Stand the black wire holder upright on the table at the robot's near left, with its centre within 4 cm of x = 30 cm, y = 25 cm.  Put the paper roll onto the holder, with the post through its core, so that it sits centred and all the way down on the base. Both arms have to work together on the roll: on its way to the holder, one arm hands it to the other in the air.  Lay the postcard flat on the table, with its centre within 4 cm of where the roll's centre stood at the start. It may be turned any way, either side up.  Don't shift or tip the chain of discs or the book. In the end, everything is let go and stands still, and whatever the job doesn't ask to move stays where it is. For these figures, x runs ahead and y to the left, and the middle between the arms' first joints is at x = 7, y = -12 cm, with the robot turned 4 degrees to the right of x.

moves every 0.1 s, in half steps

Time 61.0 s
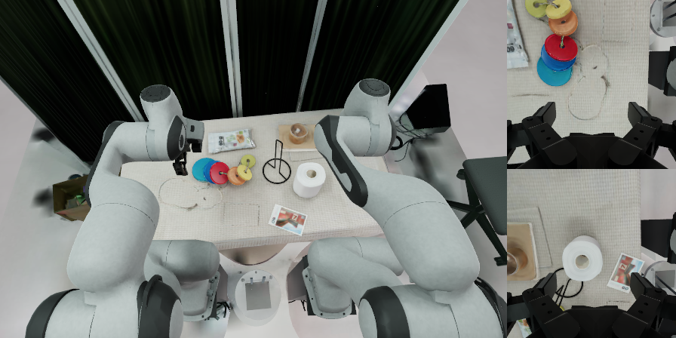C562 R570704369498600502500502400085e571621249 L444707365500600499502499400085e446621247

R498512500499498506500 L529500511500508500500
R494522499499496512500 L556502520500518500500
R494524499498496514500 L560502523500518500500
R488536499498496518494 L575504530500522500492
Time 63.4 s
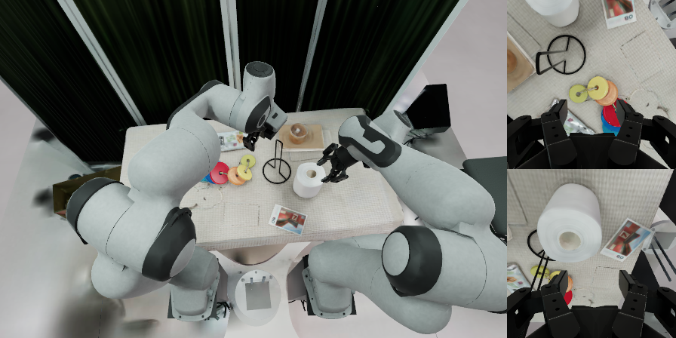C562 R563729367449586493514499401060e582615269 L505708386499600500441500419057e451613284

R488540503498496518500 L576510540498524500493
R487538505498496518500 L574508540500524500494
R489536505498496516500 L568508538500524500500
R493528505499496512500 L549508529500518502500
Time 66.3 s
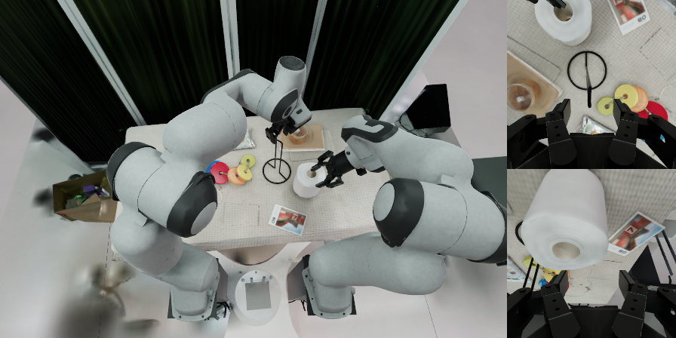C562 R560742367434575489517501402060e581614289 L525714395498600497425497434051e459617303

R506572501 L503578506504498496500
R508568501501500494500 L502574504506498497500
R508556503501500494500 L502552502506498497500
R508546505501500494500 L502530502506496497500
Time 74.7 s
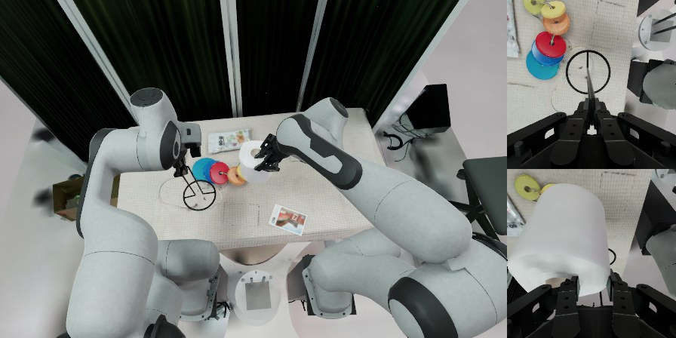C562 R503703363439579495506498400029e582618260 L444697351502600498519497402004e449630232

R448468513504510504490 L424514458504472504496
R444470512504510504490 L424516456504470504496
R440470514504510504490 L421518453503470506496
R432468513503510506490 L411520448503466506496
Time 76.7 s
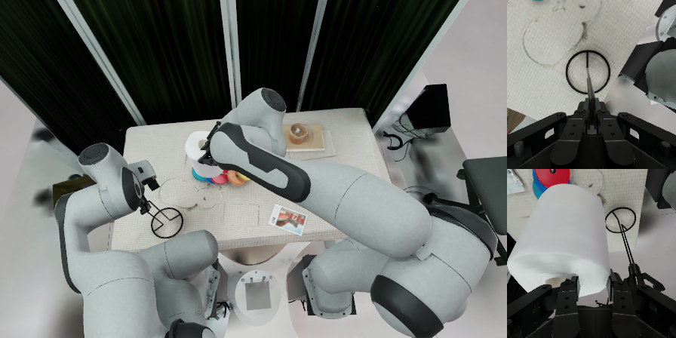C562 R460685360439579503494499400029e572615268 L411722330503600498556497417004e463638226

R470484521502506502490 L483530504503500506496
R484490520504504502490 L485520506503500506534
R492492521504504502490 L487514507503500506534
R494490519504504502490 L487512509503498506533
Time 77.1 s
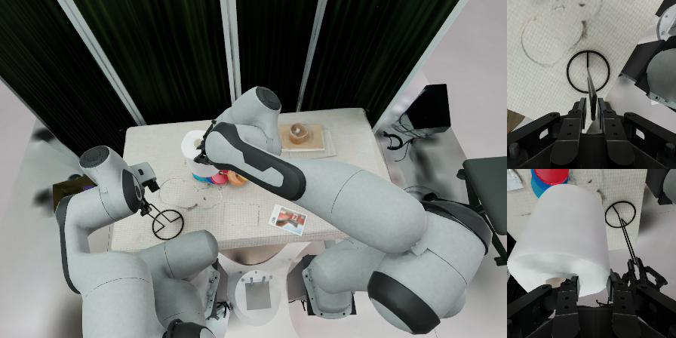C562 R458685360439579503493499400029e571614270 L411723330502600498556497417019e463638226

R494490517504504502490 L487512507503498506524
R494492515 L491514505504498504514
R495494510 L498512502502498502506
R497498506 L500508502
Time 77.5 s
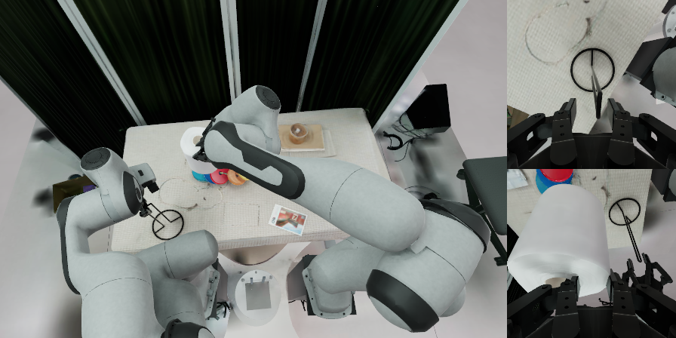C562 R458684362438579505492500400029e571614270 L409725331500600500556500417038e463638226

hold
hold
hold
hold
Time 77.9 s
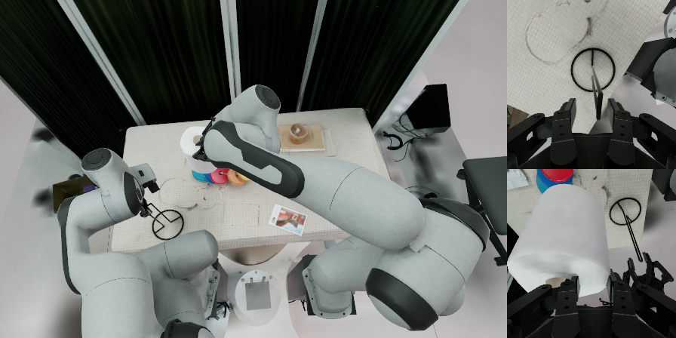C562 R457684363438579505492500400029e570614271 L409725331500600500557500418038e463638226

hold
hold
L502480500
L500460500
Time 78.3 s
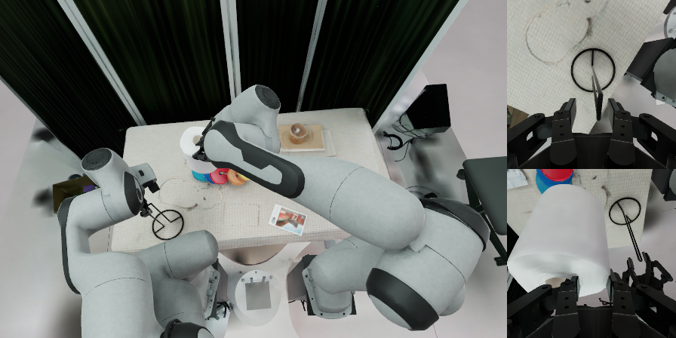C562 R457684363438578505492500400029e571614271 L409725331500600500557500418038e462638226

L500442500
L502434496
L507434493
L511442491
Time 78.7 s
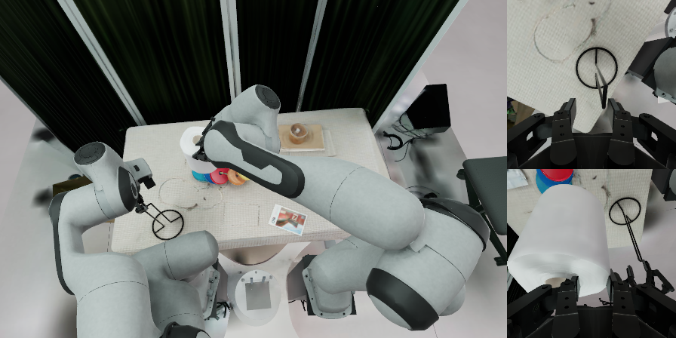C562 R457684363438578505492500400029e571614271 L407718332499600501557501418038e462639225

L515454490
L517462490
L519464490
L519464492
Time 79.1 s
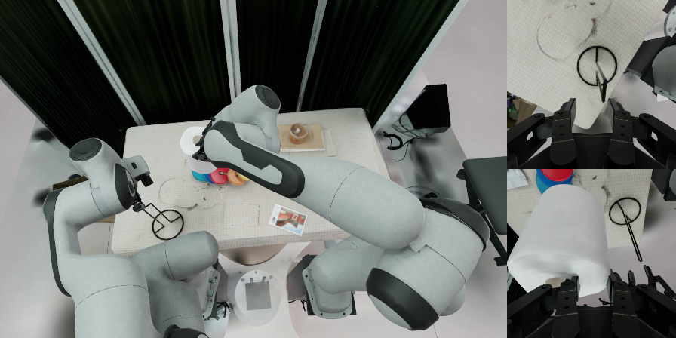C562 R457684363438578505492500400029e571614271 L407714332498600501557502418038e461640224

L519464492
L519464492
L521466492e497512488
L521472490e497512488
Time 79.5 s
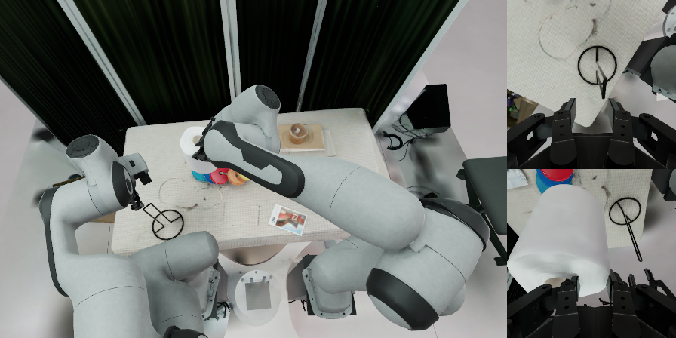C562 R457684363438578505492500400029e571614271 L407711332498600501557502418038e461640224

L521478490
L519482490
L517484490
L515484488
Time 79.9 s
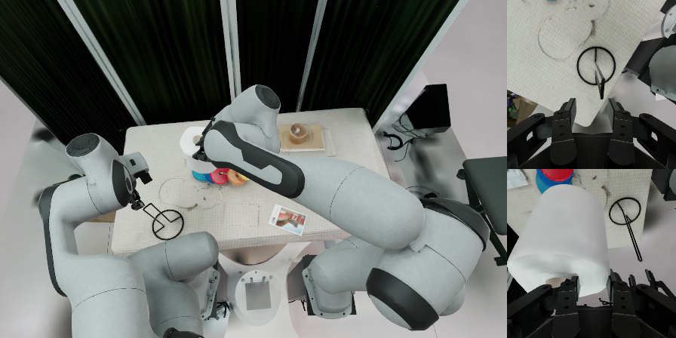C562 R457684363438578505492500400029e571614271 L408710332499600500557501418038e460640223

L515486492
L511490495
L508494499
L504498500
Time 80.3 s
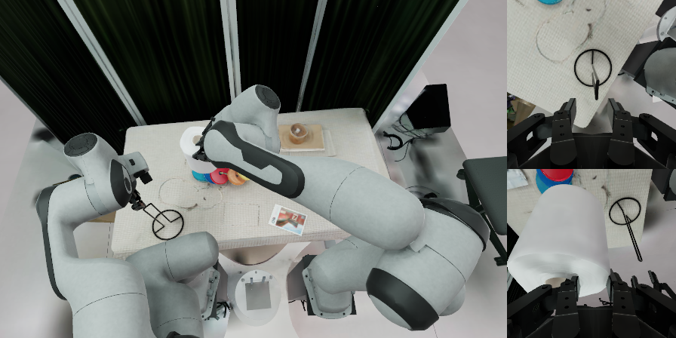C562 R457684363438578505492500400029e571614271 L409709331500600500557500418038e461641222

hold
hold
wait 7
L512488517501508492500
L525474533504514482500
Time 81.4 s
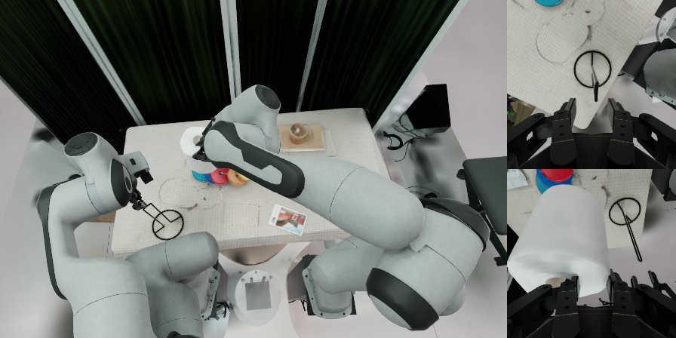C562 R457684363438579505492500400029e571614271 L410708332502600501556500417038e460641223

L540454557507522471508
L551440572508528463508
L554432580509532457512
L553430582507534454505
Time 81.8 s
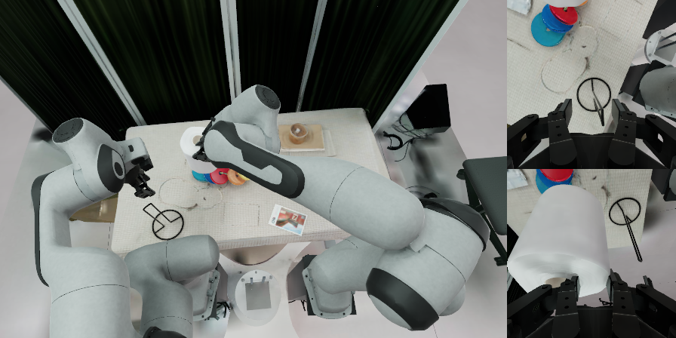C562 R457684363438579505492500400029e571614271 L419700341519598506544496410050e451636226

L551430584507534454509
L549432584507534454505
L547432584507534454510
L545432583507534454506
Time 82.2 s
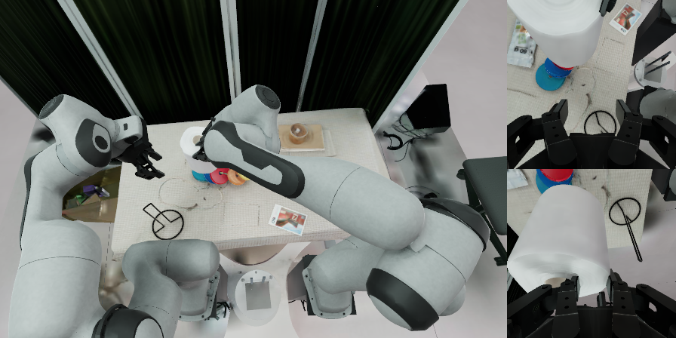C562 R457684363438578505492500400029e571614271 L428690352540592506529494405057e439629234

L545432583509534457510
L545432583509534457506
L545432583509534457515
L543434583509534457511
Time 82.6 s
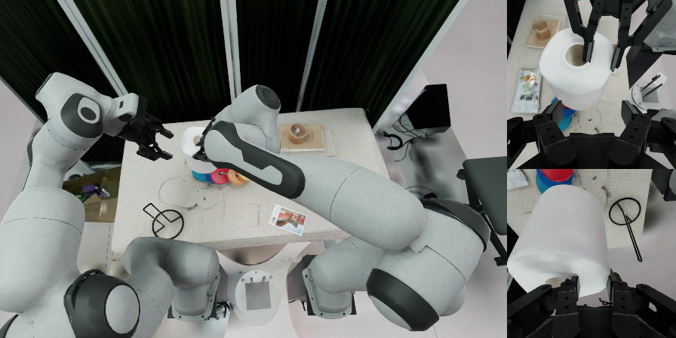C562 R458684362438579505492500400029e571614271 L439678365563578502509495401074e429623248

L543436585509532459508
L543440587508532461500
L532460572505522474500
L520480554503514486500
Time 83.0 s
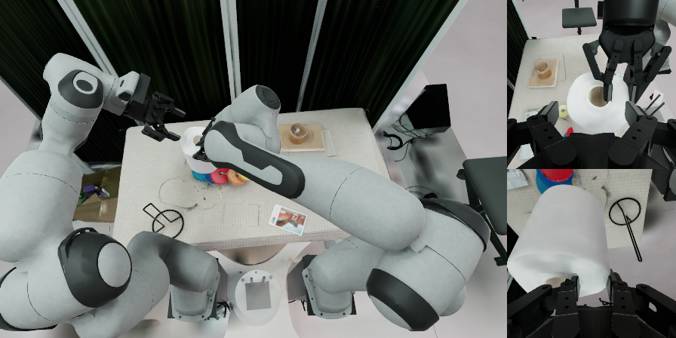C562 R458684362438579505492500400029e571614271 L447670375576565496495499400078e425618261

L510494535501508494500
L504498523
L500498516
L498500514
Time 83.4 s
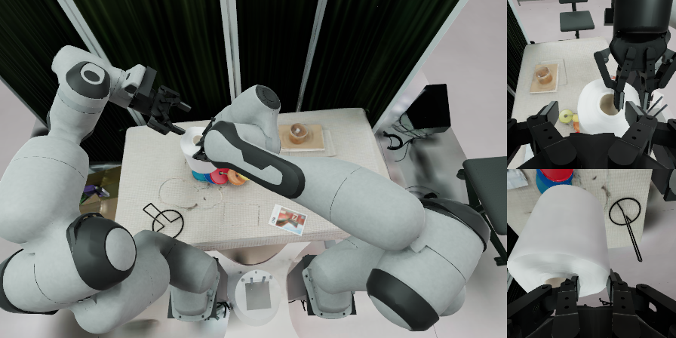C562 R458684362438579505492500400029e571614271 L451669380577564493492499400078e426617268

L501500512
L501502512
L499502512
L495504510
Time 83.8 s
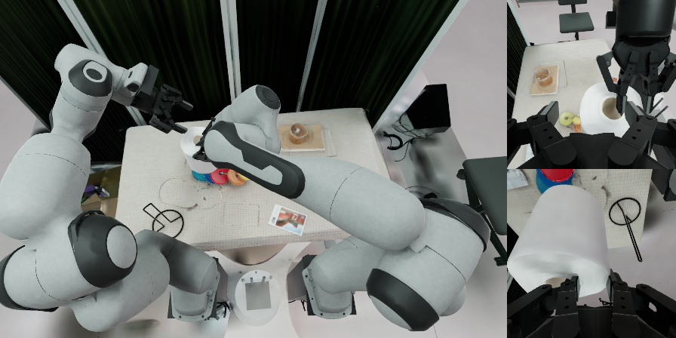C562 R458684362438579505492500400029e571614271 L453668381577563493491499400078e426617269

L491504509
L491504507
L489504507
L489504507
L491504505
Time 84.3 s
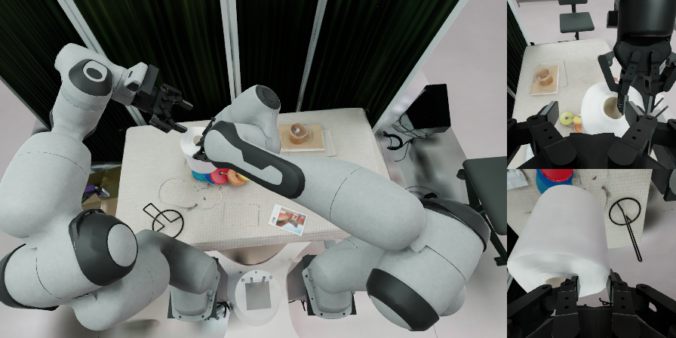C562 R458684362438579505492500400029e571614271 L452669381577563493492499400078e426616269

L494502503
L498502502
hold
hold
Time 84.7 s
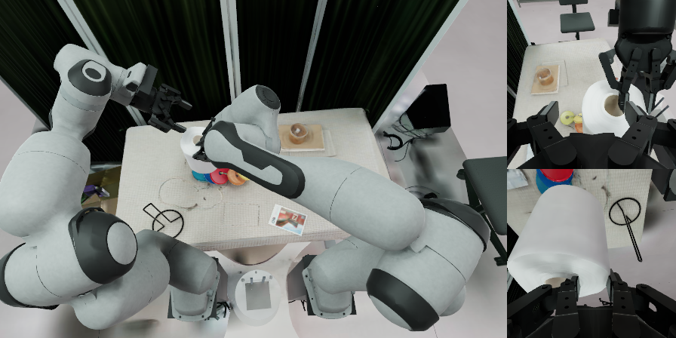C562 R458684362438579505492500400029e571614271 L452669382577563493492499400078e426616270

hold
hold
hold
L506516499500500500487
L515534496500500500487
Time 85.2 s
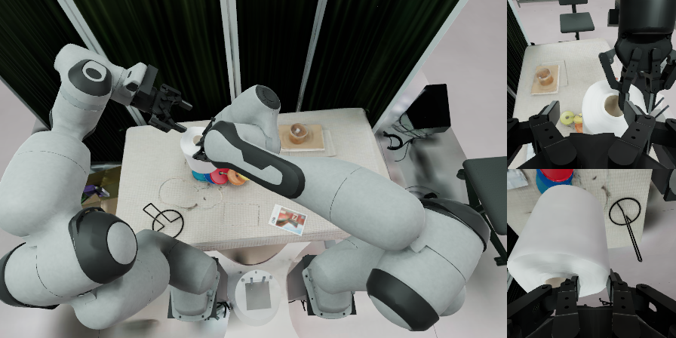C562 R458684362438579505492500400029e571614271 L452669382577563493491499400071e426616270

L523548494500500500477
L531560493502498500487
L533562495502498500488
L535558494
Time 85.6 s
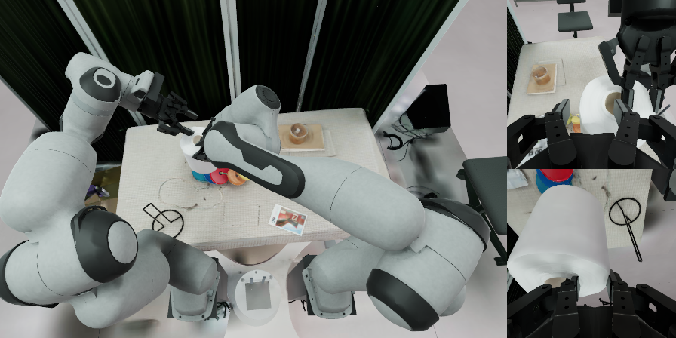C562 R458684362438579505492500400029e571614271 L455676381577563492491498400053e426616270

L533552494
L533546495
L528540497
L525534497
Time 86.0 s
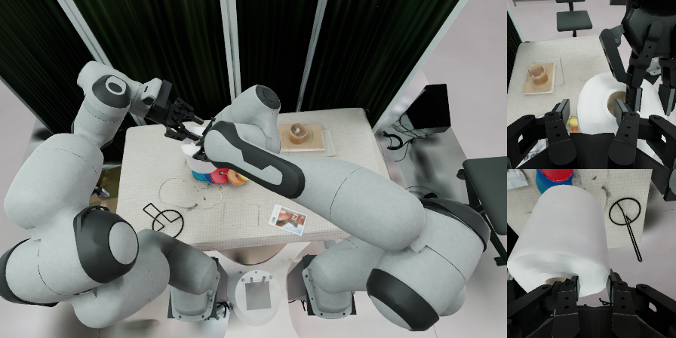C562 R458684362438579505492500400029e571614271 L458682381577563491490498400053e426616270

L516524498
L512516497
L508512499
L508510499
